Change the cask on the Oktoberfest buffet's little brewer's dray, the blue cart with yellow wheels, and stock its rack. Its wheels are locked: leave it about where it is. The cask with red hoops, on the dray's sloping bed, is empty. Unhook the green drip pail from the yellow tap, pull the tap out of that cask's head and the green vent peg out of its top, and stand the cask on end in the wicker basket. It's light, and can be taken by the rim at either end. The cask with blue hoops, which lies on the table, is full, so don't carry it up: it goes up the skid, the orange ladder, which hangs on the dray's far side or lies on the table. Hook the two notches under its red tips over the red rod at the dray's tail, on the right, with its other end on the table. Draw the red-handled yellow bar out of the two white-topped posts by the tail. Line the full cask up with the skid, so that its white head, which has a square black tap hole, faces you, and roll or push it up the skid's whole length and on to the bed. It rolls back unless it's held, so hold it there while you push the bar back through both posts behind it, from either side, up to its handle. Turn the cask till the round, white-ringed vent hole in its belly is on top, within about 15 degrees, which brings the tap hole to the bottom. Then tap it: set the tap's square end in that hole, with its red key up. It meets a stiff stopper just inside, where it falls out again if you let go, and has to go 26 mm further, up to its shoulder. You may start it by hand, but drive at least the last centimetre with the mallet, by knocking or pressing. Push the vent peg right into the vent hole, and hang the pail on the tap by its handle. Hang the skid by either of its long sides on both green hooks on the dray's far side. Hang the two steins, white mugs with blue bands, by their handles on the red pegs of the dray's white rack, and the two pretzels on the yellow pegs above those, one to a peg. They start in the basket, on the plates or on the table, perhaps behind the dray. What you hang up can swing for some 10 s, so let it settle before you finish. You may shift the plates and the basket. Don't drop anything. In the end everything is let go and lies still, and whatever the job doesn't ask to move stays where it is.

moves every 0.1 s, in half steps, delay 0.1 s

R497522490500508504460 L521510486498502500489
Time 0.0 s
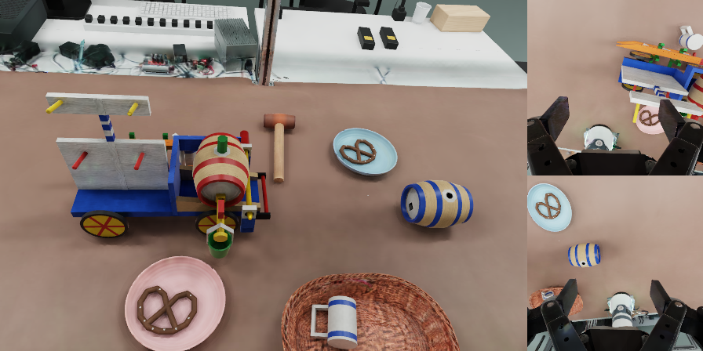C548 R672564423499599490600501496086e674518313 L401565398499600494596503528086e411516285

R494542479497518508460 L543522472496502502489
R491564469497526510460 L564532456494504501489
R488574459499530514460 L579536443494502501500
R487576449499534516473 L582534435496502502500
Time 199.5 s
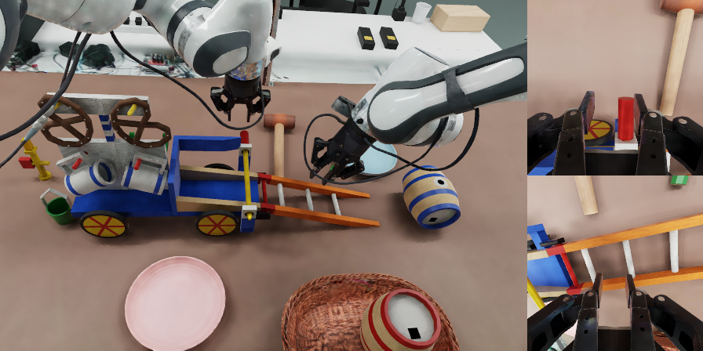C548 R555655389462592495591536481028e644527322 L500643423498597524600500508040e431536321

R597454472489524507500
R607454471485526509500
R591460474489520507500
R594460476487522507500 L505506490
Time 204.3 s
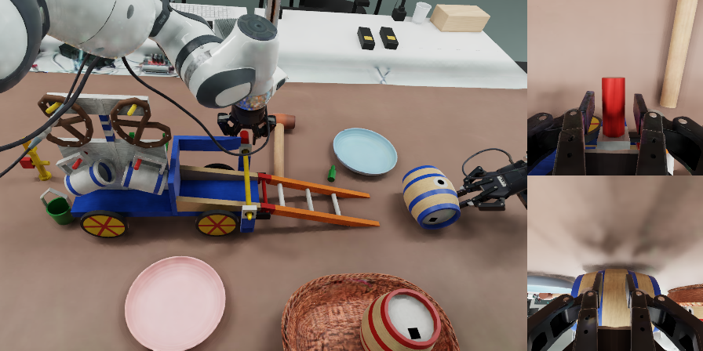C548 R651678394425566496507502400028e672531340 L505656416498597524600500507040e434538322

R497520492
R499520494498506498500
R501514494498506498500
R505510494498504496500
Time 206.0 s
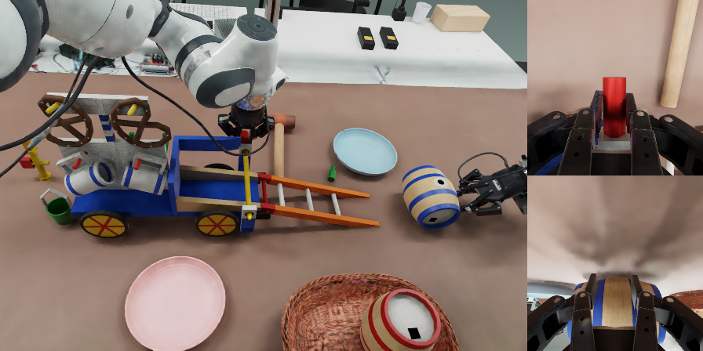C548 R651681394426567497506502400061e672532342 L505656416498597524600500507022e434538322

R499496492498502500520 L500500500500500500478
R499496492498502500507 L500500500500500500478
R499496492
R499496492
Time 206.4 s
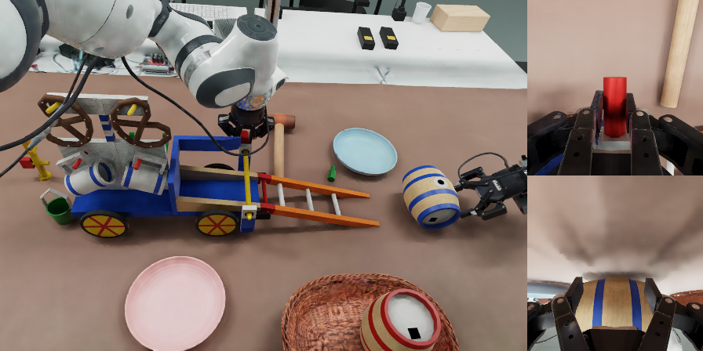C548 R651681394426567497506502400074e672532342 L505656416498597524600500507022e434538322

R499496494
R498496496
R498494498
R498494500
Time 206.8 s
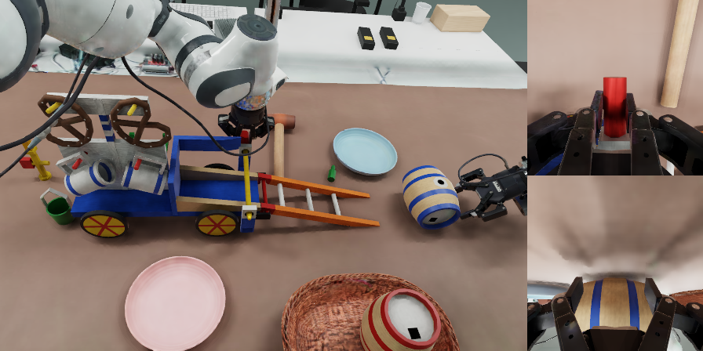C548 R651681393426567496506501400074e672532342 L505656416498597524600500507022e434538322

R498494500
R498494500
R498494500
R498494500
R498494500
R498492500
R498492500
R498492500
R498492500
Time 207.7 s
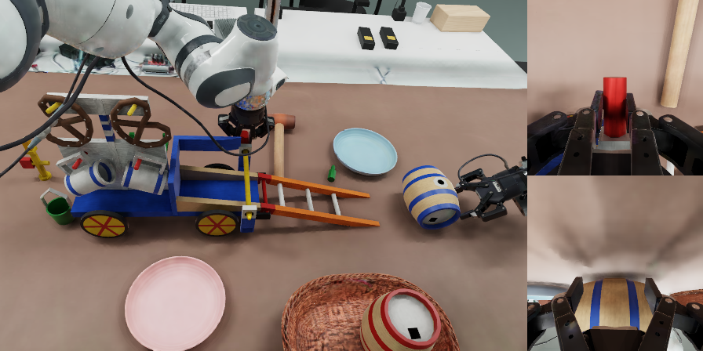C548 R650681393426567496506501400074e672532342 L505656416498597524600500507022e434538322

R498492500
R498492500
R500494500
R500496500
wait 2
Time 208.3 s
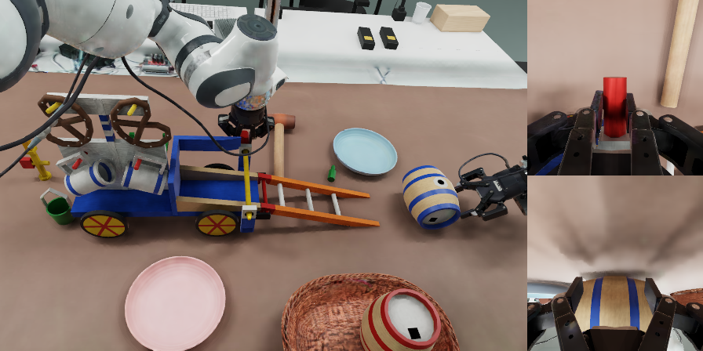C548 R650680393426567497505501400074e672531341 L505656416498597524600500507022e434538322

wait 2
L499500514
L499500530
L498500544
L497500558
L498500572502502498490
L499500582502504496490
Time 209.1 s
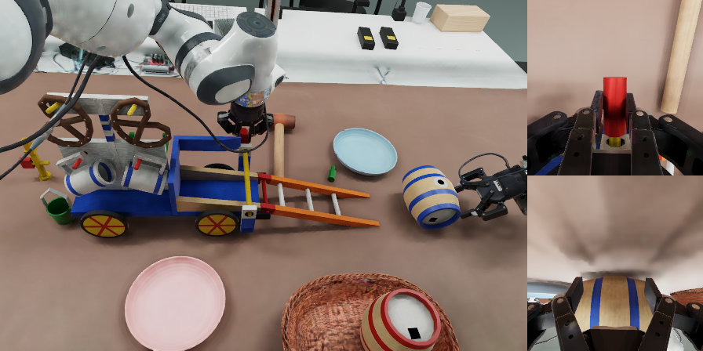C548 R650680393426567497505501400074e672531341 L504656420498597524600500509022e434540324

L498500590503504494490
L499500596501504492490
L499500598501504490490
L499500598499504488490
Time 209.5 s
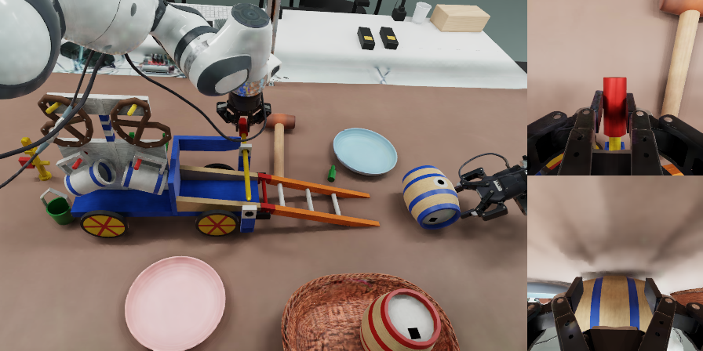C548 R650680393426567497505501400074e672531341 L503655431501597526600497509023e434544329

L501500597499504488490
L502498595501504488490
L504496591501504488490
L507494585501506488490
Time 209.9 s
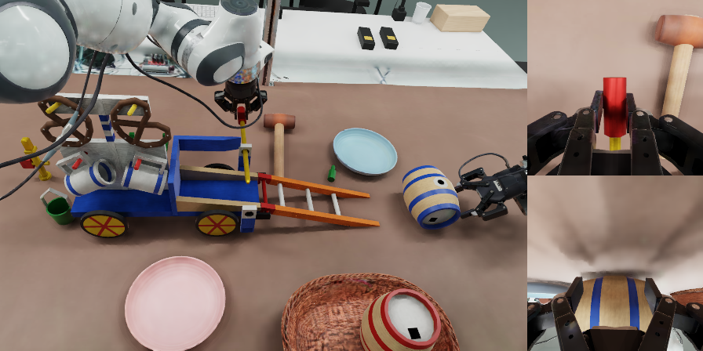C548 R650680393426567497505501400074e672531341 L502656444505596527599492509023e433551334

L507492583501506488490
L507490581501506488490
L507490581501506488490
L509488581503506486490
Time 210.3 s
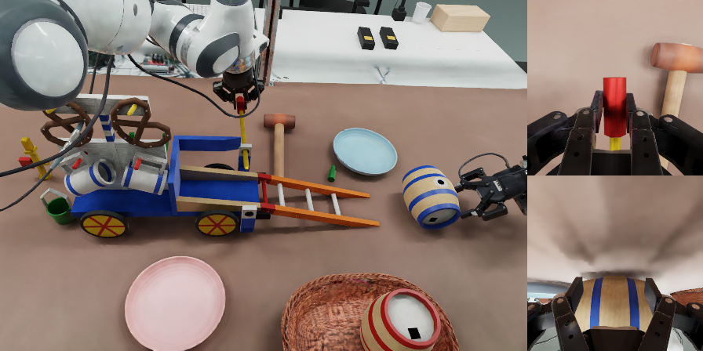C548 R650680393426567497505501400074e672531341 L501655454509595528599488509023e433557339

L509490577503506488490
L510490569501504488490
L511492553501504490490
L514492545501506492490
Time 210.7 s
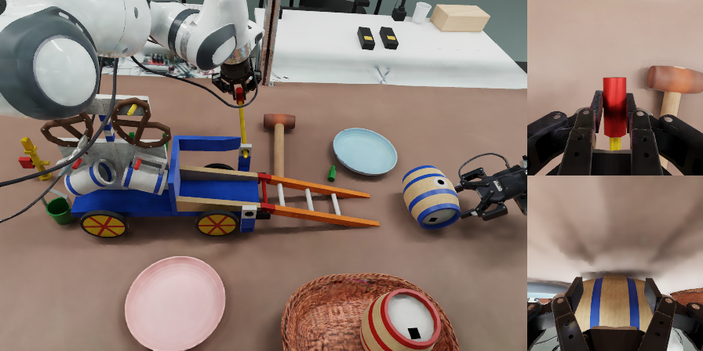C548 R650680393426567497505501400074e672531341 L500654463512595530598485509023e434564342

L515492539501506492490
L515490537501506492490
L513490529501506494490
L514492527499506494490
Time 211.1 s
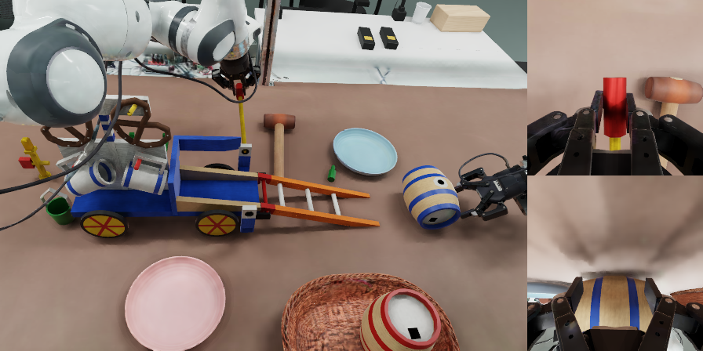C548 R650680393426567497505501400074e672531341 L499654467513594531598483509023e434569344

L516492526499506494490
L518490528501506492490
L520490528501506492490
L520492524501506494490
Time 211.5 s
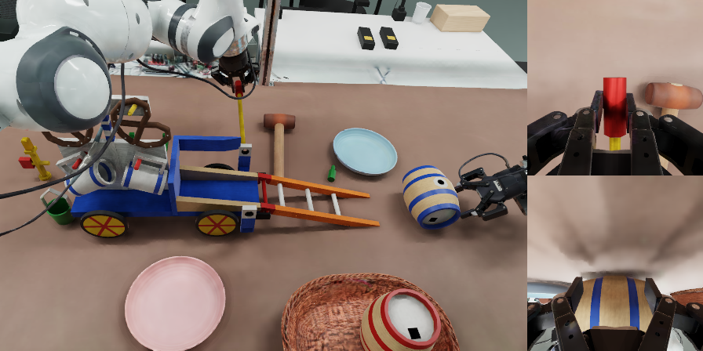C548 R650680393426567497505501400074e672531341 L499654470514594531598483508023e435572345

L521492516501506494490
L521492512501506494490
L521492508501506494490
L520490506501506494490
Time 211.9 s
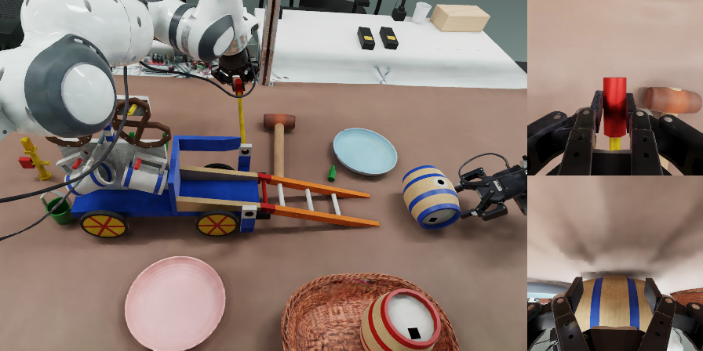C548 R650680393426567497505501400074e672531341 L499654471514594531598482508022e435574345

L520490506501506494490
L520490506499504494490
L520490506499504494490
L518490506501506494490
L520492506501506494490
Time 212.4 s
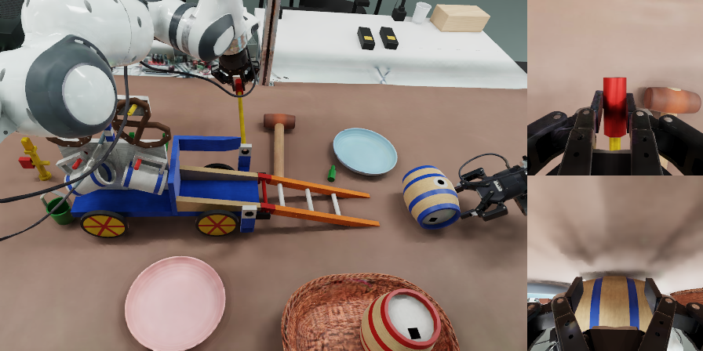C548 R650680393426567497505501400074e672531341 L499654471515594531598482508022e435574345

L518492504501506494490
L518492504501506494490
L518492504501506494490
L518492504501506494490
L518492504501506494490
L518492504501506494490
L516492505
L511494507
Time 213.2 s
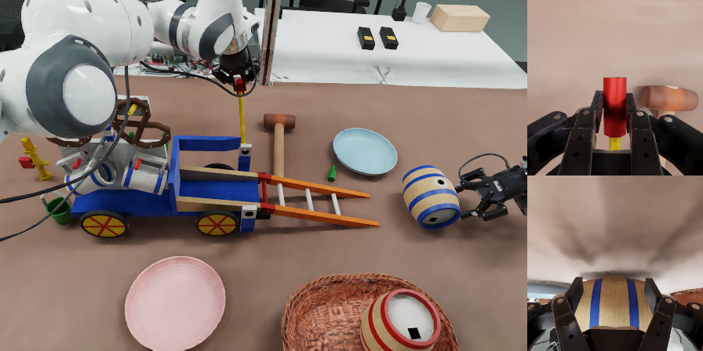C548 R650680393426567497505501400074e672531342 L500653471517594530598481506022e435574345

L507498507
L506500505
L504500504
L504500504
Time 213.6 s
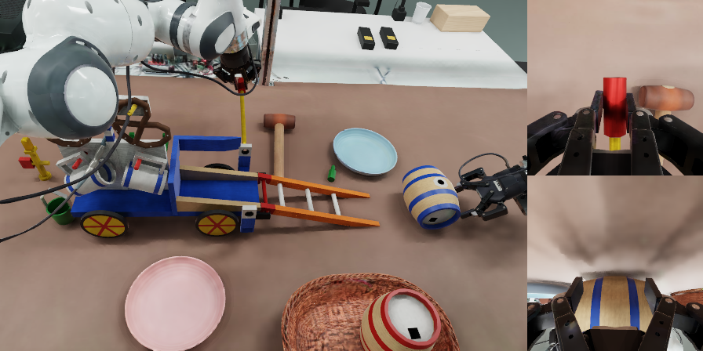C548 R650680393426567497505501400074e672531342 L501653471517594530598480506022e436574345

L504500504
L504500504
L504500502
L504500502
R488500499 L504476502
R476498498 L504452502
R464498497 L504426496500502502490
R454498498 L501406486498506504490
R460498498 L499418484498506504490
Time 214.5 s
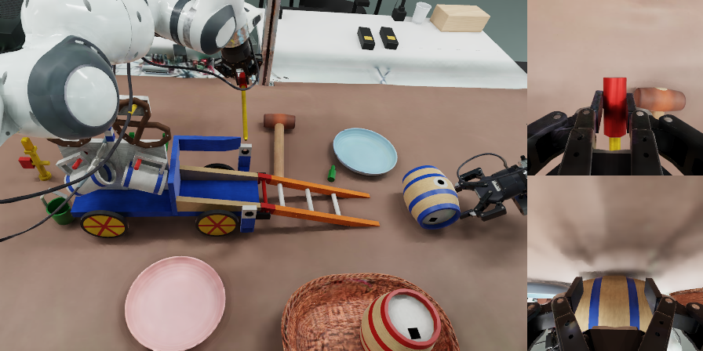C548 R648680393426567495507501400074e671531342 L502646472518593531598479505022e436573345

R462498501 L499418470495512506490
R462498501 L500420460495518508490
R460498500500506500500 L500418450495522510490
R468498499500506500500 L498436456495518510490
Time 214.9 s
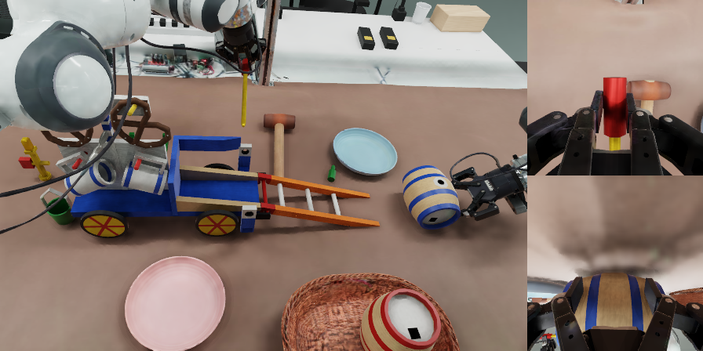C548 R643680393426567495508502400074e669532342 L504633469519594529598481497022e436568343

R466498497500506500500 L494434451495518510490
R464496497498506500500 L493432447493520511490
R460498494498506498500 L493424441493524511490
R466498495498506498500 L492438451493518509490
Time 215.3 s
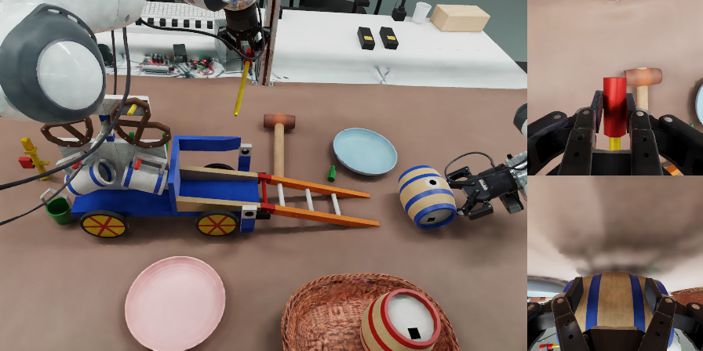C548 R640681393426567495508501400074e668532341 L505623464518595525598485487022e436562340

R464496495500506498500 L492434449495520510490
R462496495500506498500 L493432447495522510490
R460494494500506498500 L493424443495524510490
R466494493500506500500 L492438451495518510490
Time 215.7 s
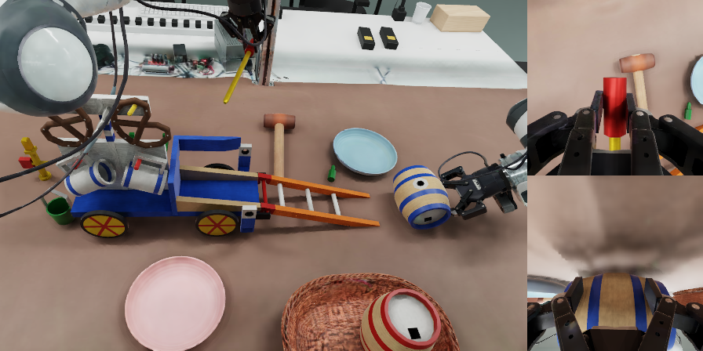C548 R635681393426567495509501400074e667532341 L506613458518596522596488476022e436557338

R467494491500506500500 L493436447495520510490
R464492493500508500500 L493436443495524510490
R463494493500508498500 L498430436495528510490
R467494491500506498500 L495444447495520508490
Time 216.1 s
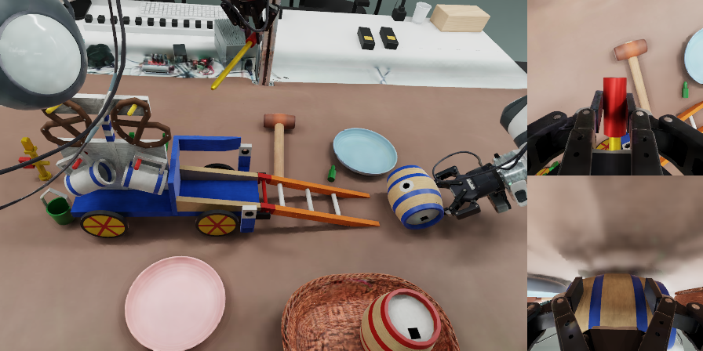C548 R631681393426567495508502400074e665532341 L507602450517597518592491462022e436552334

R465494489 L495446441495522508490
R463492489498506500500 L496448433495526508490
R461492490498506500500 L499448426495530510490
R459492490498506498500 L498452413495534510490
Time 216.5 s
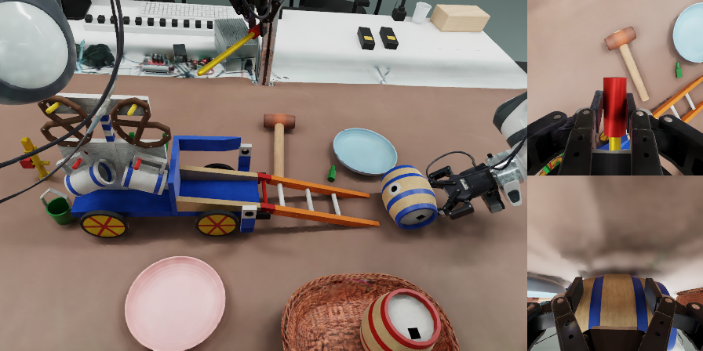C548 R627681393426567494509501400074e664532341 L509594443517597514587492451022e436548331

R457492492500506498500 L496456405495534510490
R457492492500506498500 L492464407495532510490
R457490492500506500500 L487474400495532512490
R456488494500506500500 L485480396495534512490
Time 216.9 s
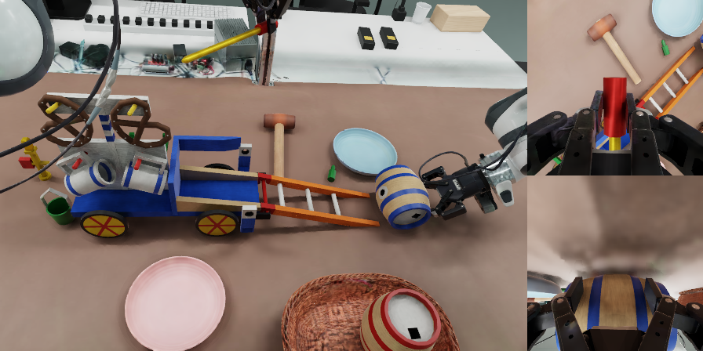C548 R622681392426567494509501400074e662532340 L513587431517598510576493436022e434542327

R458488494500506498500 L485486400497532510490
R456488496500506498500 L483492398497532510490
R454486498500506498500 L483498396497532510490
R454484498500506500500 L483502400497532510490
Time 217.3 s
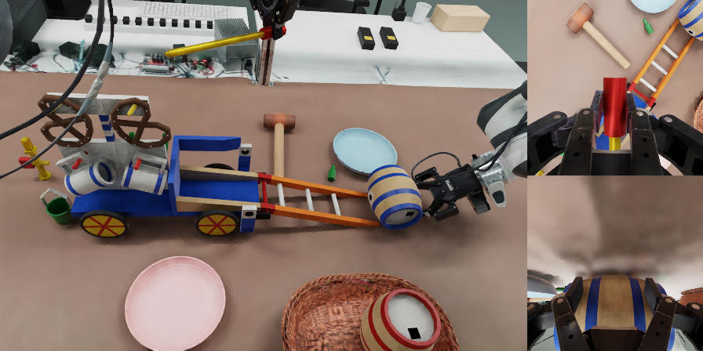C548 R616682391426567494509501400074e660532340 L515584418517598505563493423022e432535320

R452480500500506500500 L483508398499532508490
R450478500500506500500 L485512396499532508490
R450478500500506500500 L483514400499530506490
R446476497500506498500 L483516400501530506490
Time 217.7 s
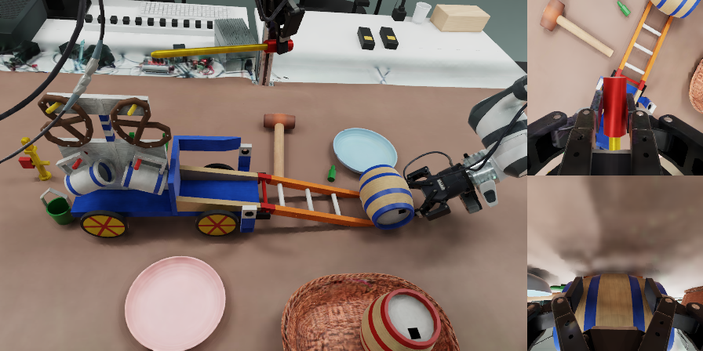C548 R610681391426567493510501400074e658532339 L518584403516599499547491412022e430529313

R446474497502506498500 L485518402501532506490
R446472495502506500500 L482518408504530504490
R440466495502506502500 L484520408504530504490
R436462494500506502500 L482522408504532504490
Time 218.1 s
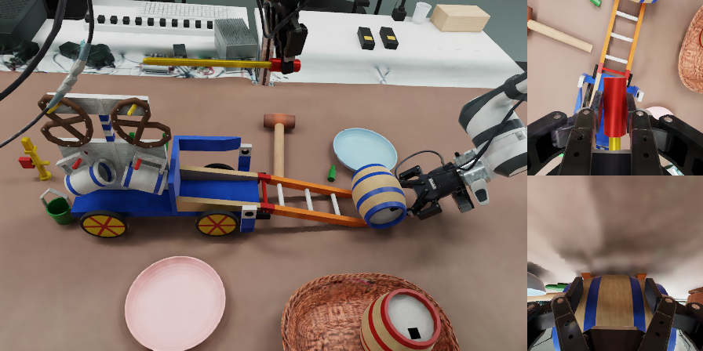C548 R605681391427568494510501400074e656532338 L520586389516599495529490405022e428524304

R438462495500506502500 L482522412504530504490
R436460494500506502500 L482524412504530502490
R434460492500506502500 L482526412504530502490
R438462493500506502500 L479526420504528502490
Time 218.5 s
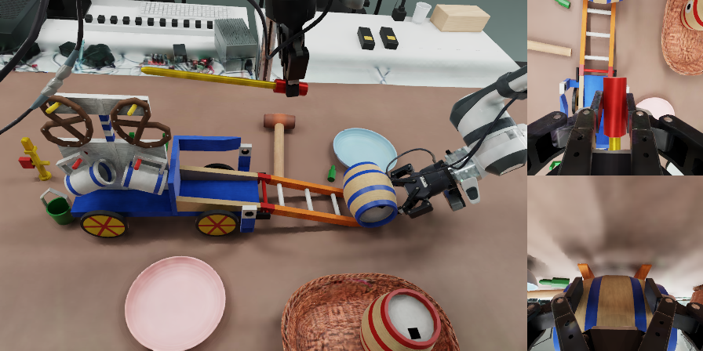C548 R598679390427568493510501400074e654531337 L523588375515598491510489401022e427521296

R436462492 L479528420504530502490
R436462492 L479530418504530500490
R440462493 L480528426506528501490
R438462493 L478532426506528499490
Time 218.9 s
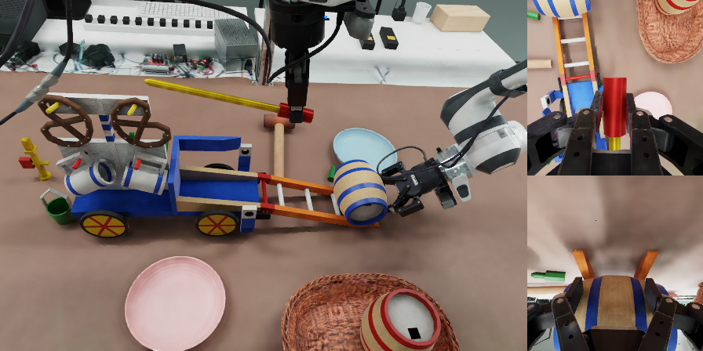C548 R590677390427568493510501400074e652531336 L525591360514598486489488401022e427518287

R434460492 L479534422506530499490
R439462491 L478532430506528499490
R437462490 L478536428508528499490
R435460490 L483536424508530499490
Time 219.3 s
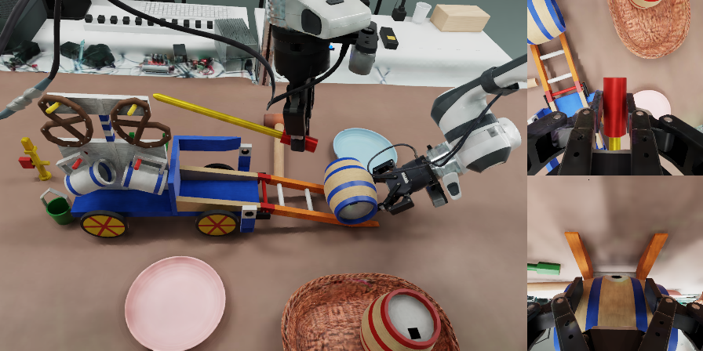C548 R584676390427568493510501400074e650531335 L526595349514598484473488405022e427517280

R439462491 L482534432506526499490
R437460490 L482538430506528499490
R433460490 L482540430506530497490
R439462491 L481538440506528497490
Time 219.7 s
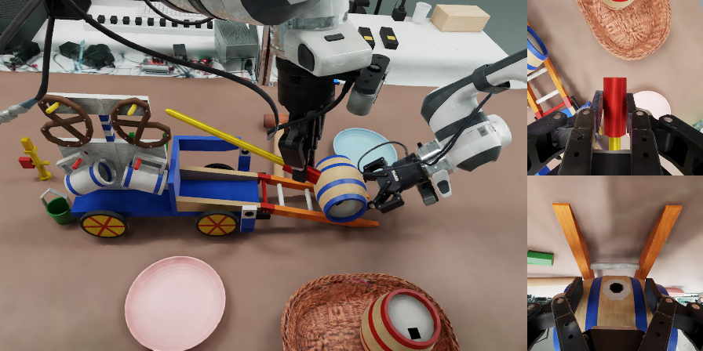C548 R577674389427568493510501400074e648531333 L527599337514597481455489411022e427516274

R435460490 L480542436508528497490
R433460490 L478546434509530495490
R439464491 L477542442508526497490
R437464490 L475548440509528495490
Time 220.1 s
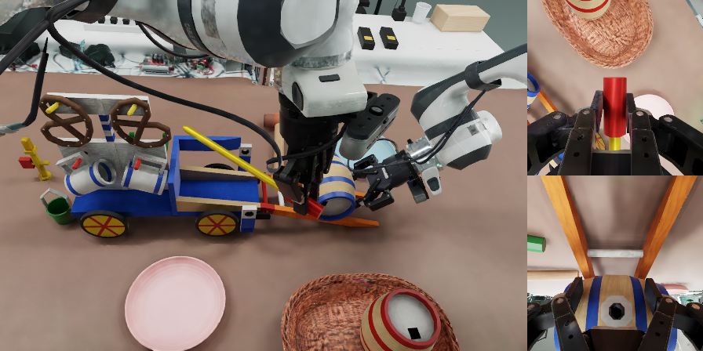C548 R569671389427568494510501400074e647531332 L528605326513597478439491421022e426516268

R433464490 L475552438509530495490
R439468491 L475548448509526495490
R435468490 L473554445509528495490
R433470490 L471558445509530493490
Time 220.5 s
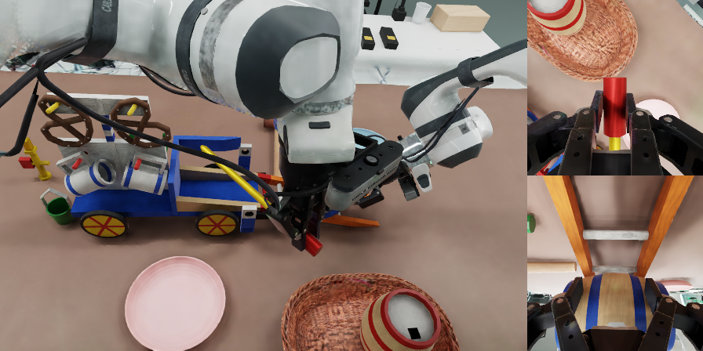C548 R562668388427568494510501400074e645531331 L528612315513596476426493434022e425516263

R439472491 L470554451509526495490
R437474490 L466560453509526495490
R434476492 L464566453509528493490
R436480492 L466564457509528493490
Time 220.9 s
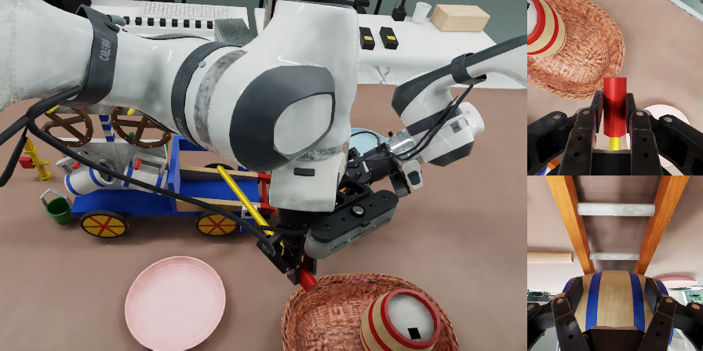C548 R554664387426567494509502400074e643531330 L527621304512596474413498450022e424516260

R436484492 L462570458509528493490
R436488492 L459574460509528493490
R438490493 L459574462509526493490
R438492493 L459578464509528493490
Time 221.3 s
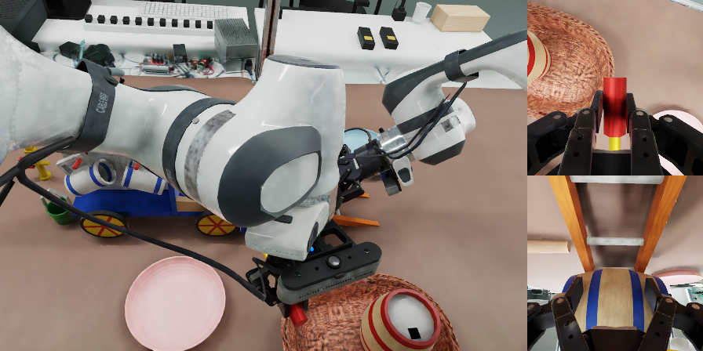C548 R548662387426567495509502400074e641532329 L525630297512595473407502464022e424516259

R438492493 L459582464509528493490
R441492491 L459584464507528493490
R439492491 L461588462507530493490
R439490491 L463590463505530492490
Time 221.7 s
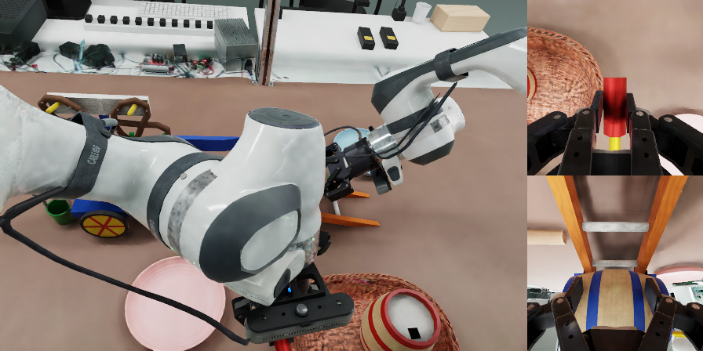C548 R542661386426567495508502400074e639533329 L521641290512596473402507481022e424516259

R443492491 L467582469503526492490
R438492493 L472574494502516496490
R434492492 L476568520502508498490
R430490492 L484550525
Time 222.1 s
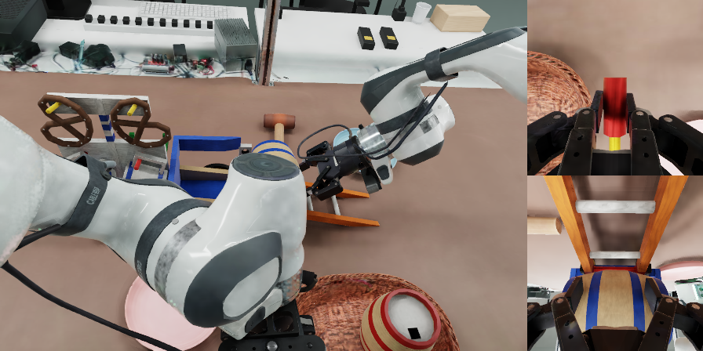C548 R535660386426567495508502400074e637535329 L518652286512595473401511493022e426516263

R427490489 L484534523
R423488489 L484522521
R422490491 L482512520
R424490491 L482508520
